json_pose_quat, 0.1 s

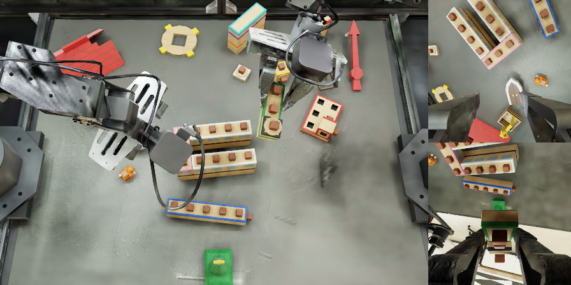R 55 -84 236, -54 27 -80, -12 -96 -24, 31. L 25 126 195, 24 -18 -95, -79 53 -30, 47. Camera -267 12 839, 38 0 -92, 1 -100 0
{"right": {"position": [0.055, -0.084, 0.236], "rotation": [0.133, -0.948, 0.024, 0.287], "gripper": 0.031}, "left": {"position": [0.025, 0.126, 0.195], "rotation": [0.064, -0.462, 0.874, -0.138], "gripper": 0.047}}

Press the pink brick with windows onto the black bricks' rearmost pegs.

{"right": {"position": [0.054, -0.076, 0.227], "rotation": [0.111, -0.948, 0.005, 0.299], "gripper": 0.000}, "left": {"position": [0.024, 0.128, 0.194], "rotation": [0.074, -0.438, 0.885, -0.140], "gripper": 0.048}}
